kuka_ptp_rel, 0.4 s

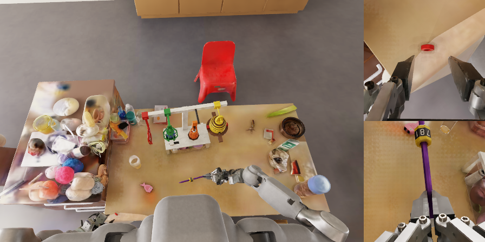R joints -63 22 -4 111 3 11 -36, 317 -120 187, 17 74 -65, 91 14 40, 8. L joints 84 5 34 -100 -49 -27 -4, 126 436 64, 39 -32 -86, -63 -77 0, 41. Camera 32 10 1451, 46 -1 -89, -4 -100 -1

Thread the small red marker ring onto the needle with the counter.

R: GRIP(0.0)
L: PTP_REL {A1 -0.04, A2 -0.60, A3 -0.09, A4 0.68, A5 0.07, A6 0.06, A7 0.27}
L: GRIP(42.0)
